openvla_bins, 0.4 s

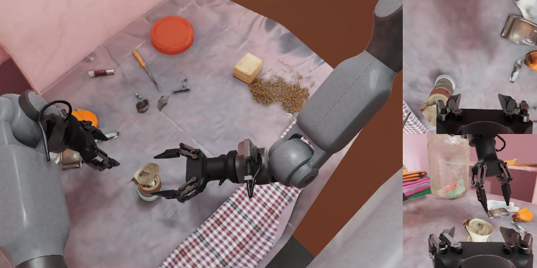R -103 92 916, -94 13 30, 3 -89 45, 85. L -208 40 948, 35 24 90, -47 -79 40, 72. Camera 968, 0 -45 -89

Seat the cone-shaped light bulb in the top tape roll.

153 116 105 129 129 129 245 128 128 128 128 128 128 206
